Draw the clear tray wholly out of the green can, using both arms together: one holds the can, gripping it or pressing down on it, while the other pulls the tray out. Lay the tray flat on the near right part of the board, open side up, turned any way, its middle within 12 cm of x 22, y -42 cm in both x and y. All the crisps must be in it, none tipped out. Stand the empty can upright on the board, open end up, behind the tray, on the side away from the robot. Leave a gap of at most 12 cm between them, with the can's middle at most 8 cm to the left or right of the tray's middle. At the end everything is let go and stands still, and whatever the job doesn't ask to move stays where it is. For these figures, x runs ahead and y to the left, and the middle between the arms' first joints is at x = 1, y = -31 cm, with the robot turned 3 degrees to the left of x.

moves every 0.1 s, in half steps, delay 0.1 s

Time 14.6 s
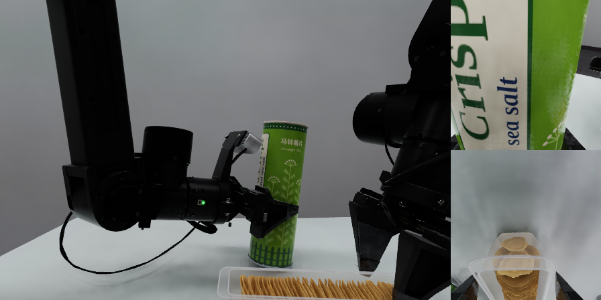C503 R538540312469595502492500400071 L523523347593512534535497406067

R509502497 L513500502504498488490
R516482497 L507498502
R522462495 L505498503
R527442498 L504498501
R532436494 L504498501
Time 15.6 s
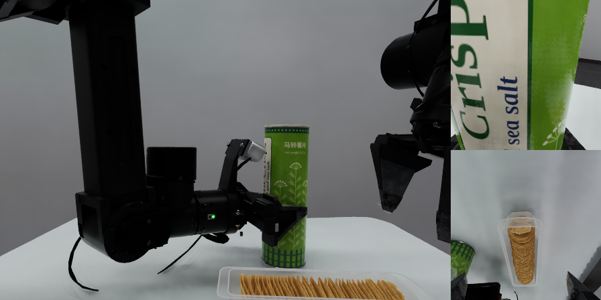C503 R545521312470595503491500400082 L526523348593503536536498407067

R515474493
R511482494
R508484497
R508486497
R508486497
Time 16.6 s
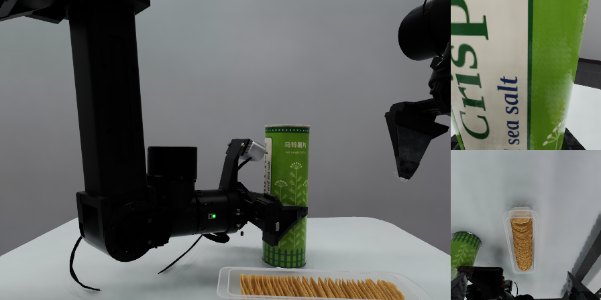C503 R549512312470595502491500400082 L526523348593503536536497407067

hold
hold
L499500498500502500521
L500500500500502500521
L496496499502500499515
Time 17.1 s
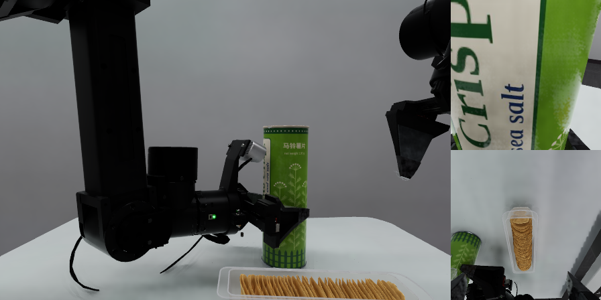C503 R549512311470595502492500400082 L526524348594505535535496406079

L492490503
L473486496
L457478491505498496500
L443466485504500499500
L435458481503500503500
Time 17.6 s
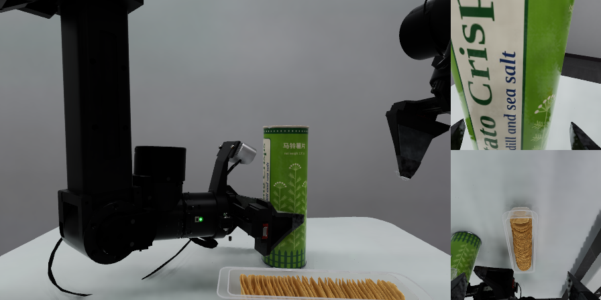C503 R549512311470595502492499400082 L520524345594507534535495406087

L449460485503500503500
L446452482500500513500
L434444478495500525500
L444446483497500522500
L460470488496500518500
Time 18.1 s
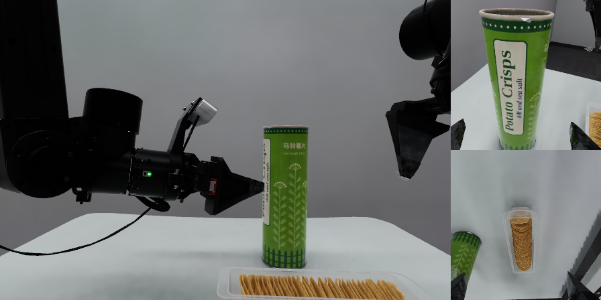C503 R549512311470595502492499400082 L507511340593516534535496407087

L480496492496502512500
L491498499
L496500501
L497496503
L497494505
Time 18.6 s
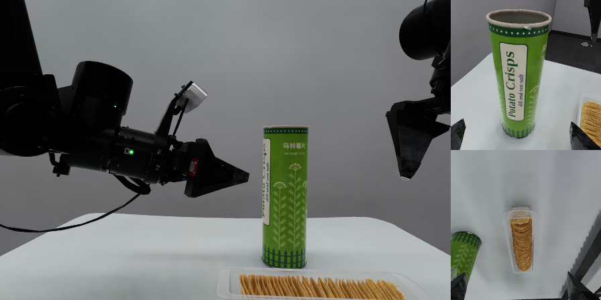C503 R549512311470595502492499400082 L503510338591524533535494407087

L497494505
L499494503
L501494502
L501496502
hold
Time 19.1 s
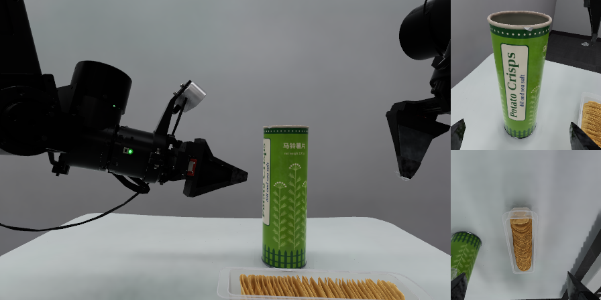C503 R550512311470595502492499400082 L503510339591524533535495406087

hold
hold
hold
hold
hold
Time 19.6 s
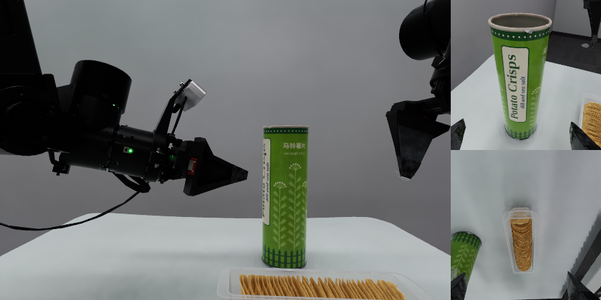C503 R550512311470595502492499400082 L503509339591523533535496406087

hold
hold
hold
hold
hold
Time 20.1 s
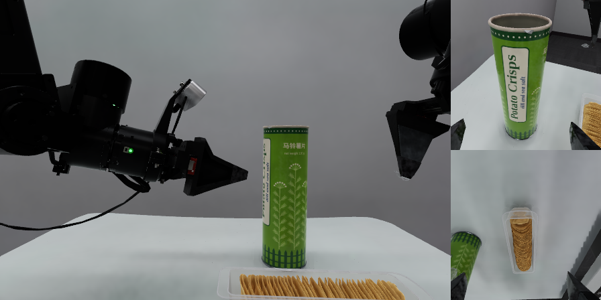C503 R550512311470595502492499400082 L503509339591523533535496406087

hold
hold
hold
hold
hold
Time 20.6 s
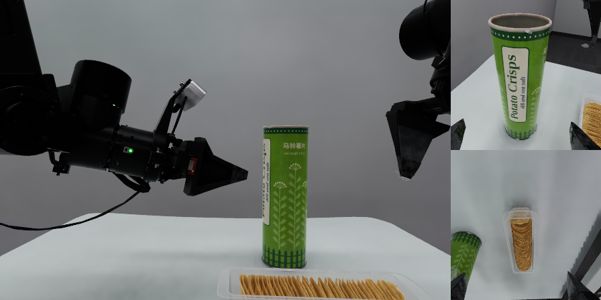C503 R550512311470595502492499400082 L503509339591523533535496406087

done
